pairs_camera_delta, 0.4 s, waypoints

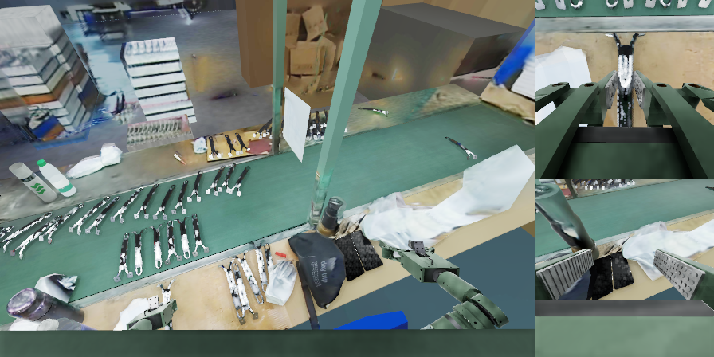R 430 218 785, 2 -10 99, 100 1 -1, 85. L -357 446 818, -16 26 95, 94 -25 23, 26. Base. Camera 938, 0 -68 -73

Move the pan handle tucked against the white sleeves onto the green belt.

R: position x=+0 y=+0 z=+0 rotation rx=+0.0 ry=+0.0 rz=-0.1 | L: position x=-37 y=-47 z=-17 rotation rx=-0.2 ry=+0.2 rz=-0.1 grip=-26 | base forward=+0 left=+0 turn_left=+0.0
